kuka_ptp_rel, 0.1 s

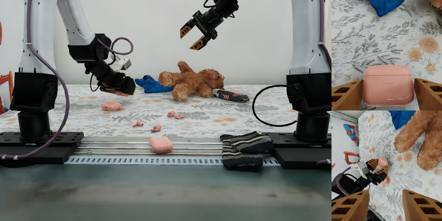R joints 22 101 85 -32 -31 42, 401 -51 221, 34 69 -64, 0 -68 -74, 39. L joints -13 104 42 20 12 10, 416 179 42, 67 -36 -64, -46 -89 2, 60. Camera -617 -5 263, 96 3 -27, 3 -100 0

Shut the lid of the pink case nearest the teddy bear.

R: GRIP(39.3)
L: PTP_REL {A1 0.04, A2 -0.01, A3 -0.05, A4 -0.05, A5 0.02, A6 0.02}
L: GRIP(50.4)
